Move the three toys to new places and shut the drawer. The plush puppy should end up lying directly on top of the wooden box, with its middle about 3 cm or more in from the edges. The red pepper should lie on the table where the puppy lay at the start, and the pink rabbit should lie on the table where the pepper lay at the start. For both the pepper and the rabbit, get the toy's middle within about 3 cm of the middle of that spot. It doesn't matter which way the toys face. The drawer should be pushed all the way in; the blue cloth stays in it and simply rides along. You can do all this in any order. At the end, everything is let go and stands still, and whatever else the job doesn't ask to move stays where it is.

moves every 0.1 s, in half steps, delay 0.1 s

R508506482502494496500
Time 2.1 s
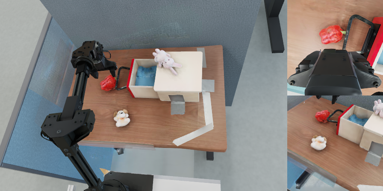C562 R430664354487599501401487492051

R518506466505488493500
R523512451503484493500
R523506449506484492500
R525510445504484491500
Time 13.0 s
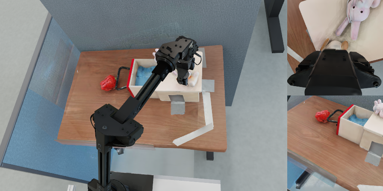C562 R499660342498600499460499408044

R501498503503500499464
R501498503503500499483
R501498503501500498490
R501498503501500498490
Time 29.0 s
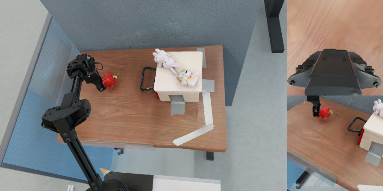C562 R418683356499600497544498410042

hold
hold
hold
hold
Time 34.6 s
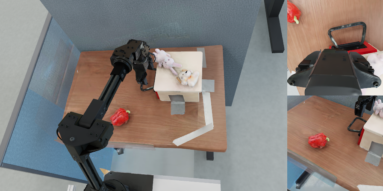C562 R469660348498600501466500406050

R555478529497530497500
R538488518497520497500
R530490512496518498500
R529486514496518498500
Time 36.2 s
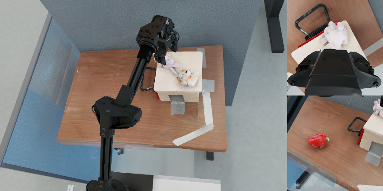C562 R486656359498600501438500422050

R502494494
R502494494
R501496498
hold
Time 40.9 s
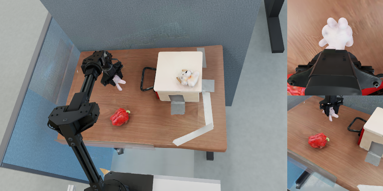C562 R434680357499600501436500423027

R468532498
R471530497
R476526496
R480524496
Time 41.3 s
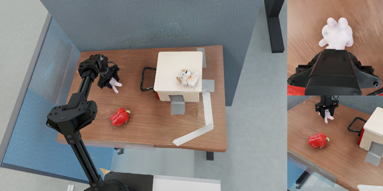C562 R430684357498600501436500423027

R486524496
R489524495
R488524497498498499490
R486522496
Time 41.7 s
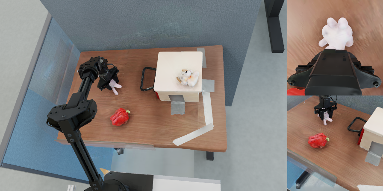C562 R429687357499600501436500423027

R488516497498498499525
R490510498498498499525
R491508496498498499520
R490508498
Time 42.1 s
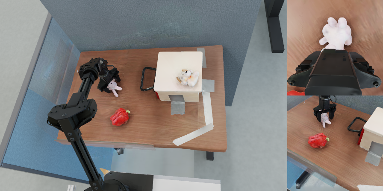C562 R428689356499600501436500423049

R491508496
R493508497
R494506498
R497504501
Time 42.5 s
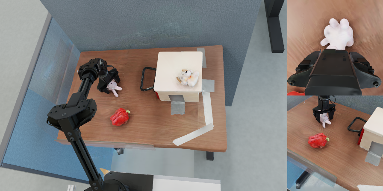C562 R428689356499600500437499422050

hold
hold
hold
hold
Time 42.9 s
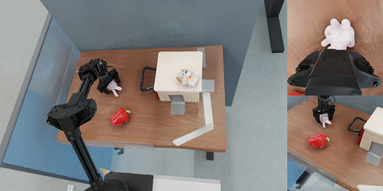C562 R427690356499600499437499422050

R501482503
R504466502502500501500
R508450501504502502500
R511438505
R511432505
R507436503504502500500
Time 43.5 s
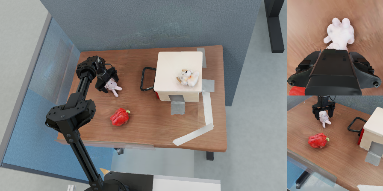C562 R427684356499600498437498422050

R506446500
R504450500
R506466500
R506480500
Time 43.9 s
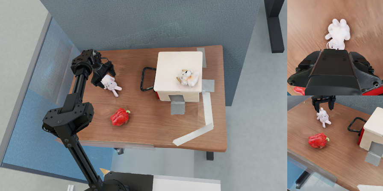C562 R427676356499600500437499422050

R505488498
R505490498
R507488499
R506490496
R503492499
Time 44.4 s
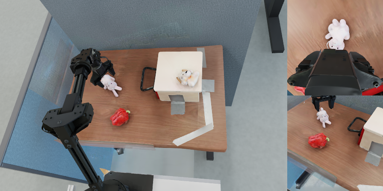C562 R427675356499600500437499422050

R504494500
hold
hold
hold
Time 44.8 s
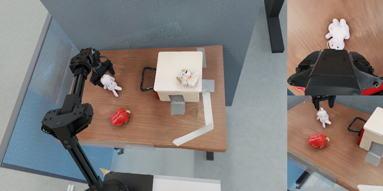C562 R427674356499600500437499422050

hold
hold
hold
hold
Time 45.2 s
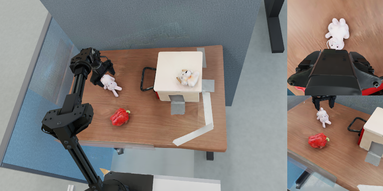C562 R428674356499600500437499422050

hold
hold
hold
hold
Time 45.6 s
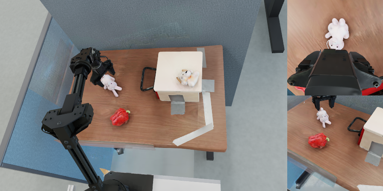C562 R428674356499600500437499422050

hold
hold
hold
hold
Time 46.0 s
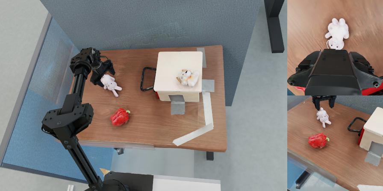C562 R428674356499600500437499422050

done
